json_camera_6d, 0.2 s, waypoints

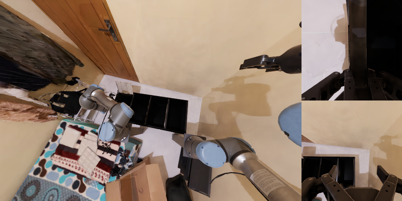R 420 -132 346, 16 -17 97, 98 15 -14, 88. L -596 11 1454, 16 16 97, 97 15 -18, 24. Camera 1598, -10 -33 -94
{"right": {"position": [0.420, -0.132, 0.346], "rotation": [0.119, -0.974, -0.191, 0.979, 0.147, -0.140], "gripper": 0.088}, "left": {"position": [-0.596, 0.011, 1.454], "rotation": [0.172, -0.976, 0.134, 0.972, 0.146, -0.183], "gripper": 0.024}}

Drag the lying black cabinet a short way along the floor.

{"right": {"position": [0.420, -0.132, 0.346], "rotation": [0.119, -0.974, -0.191, 0.979, 0.147, -0.140], "gripper": 0.088}, "left": {"position": [-0.601, 0.024, 1.473], "rotation": [0.176, -0.975, 0.133, 0.975, 0.154, -0.161], "gripper": 0.000}}
